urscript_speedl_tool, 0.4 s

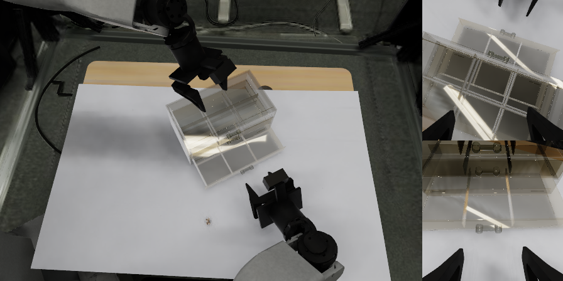R 103 678 188, -37 50 78, 90 -1 44, 57. L -6 568 354, 40 85 -35, -68 2 -73, 70. Camera 726, -1 92 40, 100 2 0

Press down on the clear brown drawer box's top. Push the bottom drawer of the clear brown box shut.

speedl(in_tool([-0.005, -0.012, 0.052, 0.00, 0.00, 0.00]), a=5) # right
rq_move(91) # right
speedl(in_tool([-0.047, 0.024, 0.058, -0.01, 0.37, 0.00]), a=5) # left
rq_move(53) # left
